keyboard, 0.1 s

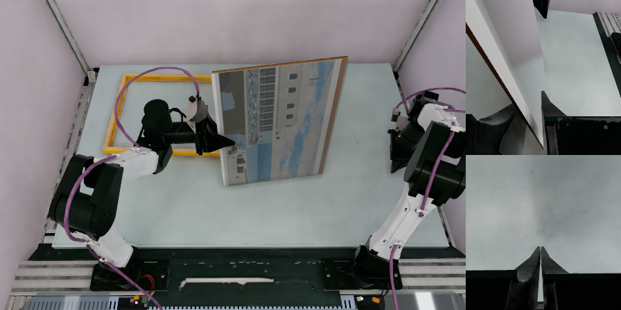R 476 918 489, 1 100 5, 98 0 -19, 0. L -17 751 488, 100 1 5, 5 -9 -100, 12. Camera 946, -1 86 50, 100 1 0

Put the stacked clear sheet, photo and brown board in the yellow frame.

L> x12
